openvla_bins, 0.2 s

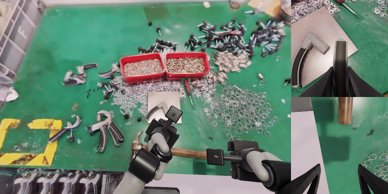R 282 205 485, 4 38 92, 9 -92 38, 55. L 90 106 579, 41 -22 88, 82 52 -25, 22. Camera 654, -3 -39 -92

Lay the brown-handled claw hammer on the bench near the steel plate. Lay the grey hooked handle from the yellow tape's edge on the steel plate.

130 128 127 128 128 128 160 129 129 129 127 129 130 0
